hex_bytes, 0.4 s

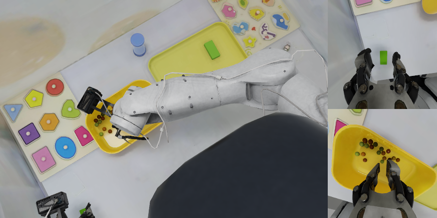R -132 989 172, -27 95 13, 44 0 90, 17. L -237 950 -110, -18 88 44, 92 0 38, 54. Camera 1025, 0 98 19, 100 0 0

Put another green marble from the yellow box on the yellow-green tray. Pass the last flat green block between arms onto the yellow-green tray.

800800800800800800DB474B8248188008008008A8
